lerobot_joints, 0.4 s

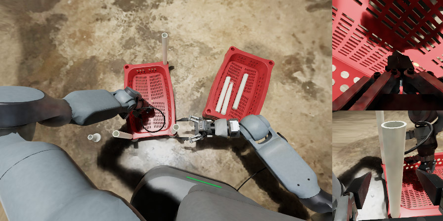R joints -52 66 -20 96 6 -5 -57, 227 176 269, -23 91 -34, 97 24 0, 71. L joints 15 -25 77 -82 106 -14 -5, 346 343 41, 23 -28 -93, 51 85 -13, 0. Camera 156 204 903, 22 6 -97, 26 -97 0
{"right_j1.pos": -51.8, "right_j2.pos": 65.8, "right_j3.pos": -19.9, "right_j4.pos": 96.0, "right_j5.pos": 6.5, "right_j6.pos": -4.9, "right_j7.pos": -57.0, "right_grip.pos": 70, "left_j1.pos": 15.0, "left_j2.pos": -24.9, "left_j3.pos": 77.0, "left_j4.pos": -82.2, "left_j5.pos": 106.3, "left_j6.pos": -13.9, "left_j7.pos": -5.4, "left_grip.pos": 0}

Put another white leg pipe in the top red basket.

{"right_j1.pos": -51.6, "right_j2.pos": 66.4, "right_j3.pos": -20.2, "right_j4.pos": 95.3, "right_j5.pos": 6.2, "right_j6.pos": -4.9, "right_j7.pos": -56.8, "right_grip.pos": 17, "left_j1.pos": 15.2, "left_j2.pos": -25.2, "left_j3.pos": 77.2, "left_j4.pos": -81.9, "left_j5.pos": 106.4, "left_j6.pos": -13.9, "left_j7.pos": -5.4, "left_grip.pos": 0}
